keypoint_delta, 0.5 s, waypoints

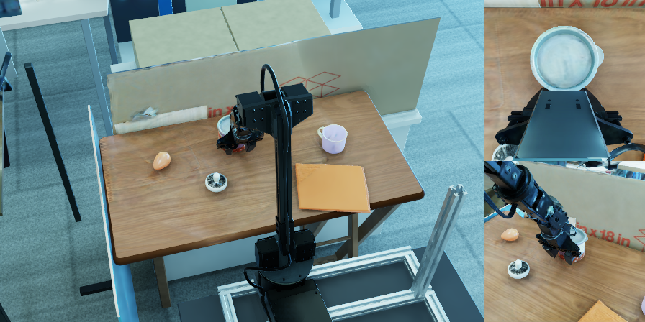R -11 951 914, -12 90 42, 97 0 26, 35. Camera 980, 0 74 68, 100 0 0

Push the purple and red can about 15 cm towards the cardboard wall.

R504495476498500497506500499
